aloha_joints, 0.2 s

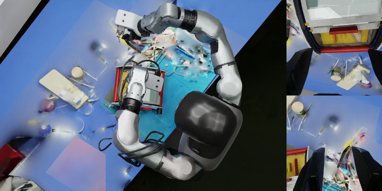R joints -103 -61 55 26 103 73 -15, 398 -145 234, 58 20 -79, 32 -95 0, 34. L joints -120 29 -96 8 -12 4 -73, 288 -31 159, 15 -4 -99, -32 94 -8, 73. Camera 130 154 1206, 10 -15 -98, -84 -55 0
[-2.088, 0.504, -1.673, 0.142, -0.210, 0.072, -1.266, 0.89, -1.799, -1.057, 0.957, 0.447, 1.804, 1.273, -0.256, 0.42]

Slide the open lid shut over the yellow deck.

[-2.100, 0.462, -1.684, 0.153, -0.227, 0.166, -1.290, 0.90, -1.799, -1.057, 0.957, 0.447, 1.804, 1.273, -0.256, 0.42]
